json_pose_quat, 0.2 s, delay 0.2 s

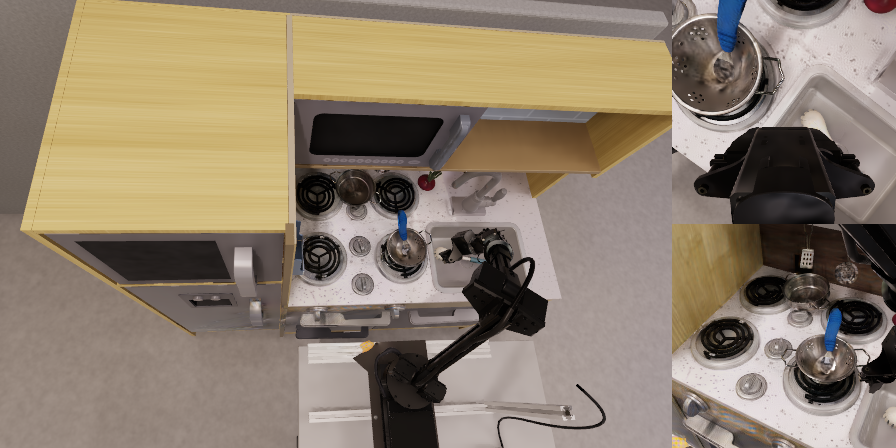R 277 -153 142, 22 16 -96, 60 -80 0, 40. Camera -1 250 1005, 37 -14 -92, -5 -99 13
{"arm": {"position": [0.277, -0.153, 0.142], "rotation": [0.042, -0.940, -0.314, -0.130], "gripper": 0.040}}

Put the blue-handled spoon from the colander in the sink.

{"arm": {"position": [0.305, -0.095, 0.169], "rotation": [0.024, -0.964, -0.213, -0.155]}}
